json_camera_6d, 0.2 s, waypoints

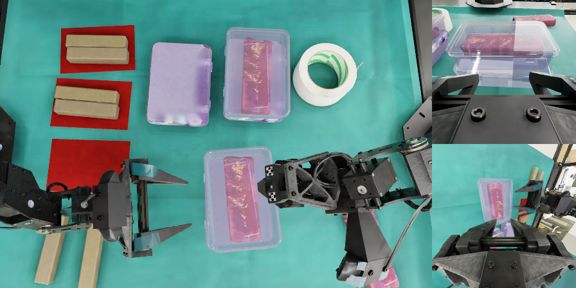R 85 65 521, -59 21 78, -80 -7 -59, 37. L -55 101 601, 93 0 37, 8 97 -21, 64. Camera 680, 3 -21 -98
{"right": {"position": [0.085, 0.065, 0.521], "rotation": [0.070, 0.975, -0.209, -0.804, -0.069, -0.591], "gripper": 0.037}, "left": {"position": [-0.055, 0.101, 0.601], "rotation": [0.359, -0.224, -0.906, 0.083, 0.975, -0.208], "gripper": 0.064}}

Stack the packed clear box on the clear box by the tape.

{"right": {"position": [0.126, 0.075, 0.574], "rotation": [0.078, 0.975, -0.209, -0.805, -0.062, -0.591], "gripper": 0.006}, "left": {"position": [-0.044, 0.101, 0.609], "rotation": [0.367, -0.227, -0.902, 0.086, 0.974, -0.210], "gripper": 0.065}}
